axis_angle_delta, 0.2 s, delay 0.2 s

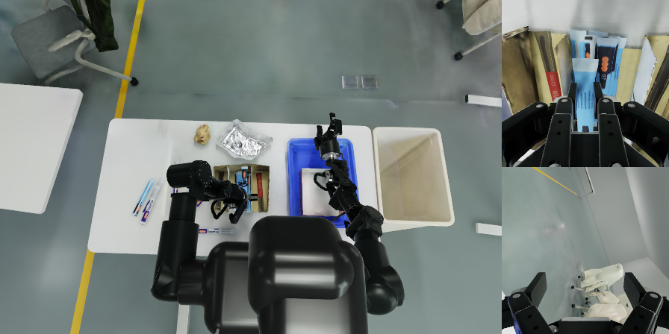R 597 -214 208, 99 6 -14, 16 -35 92, 87. L 293 93 88, 17 -13 -98, -4 99 -14, 20. Camera 34 57 1351, 30 1 -95, 4 -100 0

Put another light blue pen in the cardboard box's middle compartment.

left position: -0.6 0.0 -4.0; rotation: 0.24 0.97 0.04 1.1; gripper: 3.2
